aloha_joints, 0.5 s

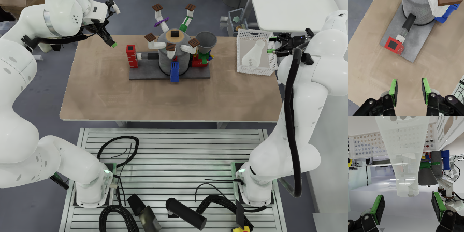R joints 7 31 -45 -100 80 76 50, 618 -491 167, 25 89 -37, -96 27 0, 77. L joints -27 -22 16 -123 -8 119 50, 504 287 302, 23 -28 -93, -83 -55 -3, 41. Camera -192 25 1009, 43 -2 -91, 0 -100 2
[-0.466, -0.382, 0.273, -2.146, -0.142, 2.071, 0.870, 0.50, 0.128, 0.549, -0.792, -1.748, 1.396, 1.322, 0.876, 0.94]

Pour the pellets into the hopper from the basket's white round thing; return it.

[-0.466, -0.382, 0.273, -2.146, -0.142, 2.071, 0.870, 0.50, 0.181, 0.534, -0.768, -1.792, 1.417, 1.392, 0.871, 0.93]
